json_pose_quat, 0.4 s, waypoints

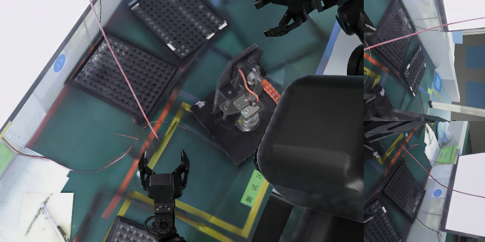R 291 -469 247, 70 58 -43, 63 -78 -2, 82. L 356 -52 174, 47 -84 -26, -87 -49 2, 83. Camera 165 223 1207, 17 -33 -93, -89 -46 0
{"right": {"position": [0.291, -0.469, 0.247], "rotation": [0.188, -0.798, -0.276, -0.502], "gripper": 0.082}, "left": {"position": [0.356, -0.052, 0.174], "rotation": [0.313, 0.688, -0.397, 0.520], "gripper": 0.083}}

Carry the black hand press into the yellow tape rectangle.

{"right": {"position": [0.221, -0.431, 0.188], "rotation": [0.305, -0.692, -0.404, -0.515]}, "left": {"position": [0.309, -0.178, 0.183], "rotation": [0.425, 0.567, -0.556, 0.435]}}
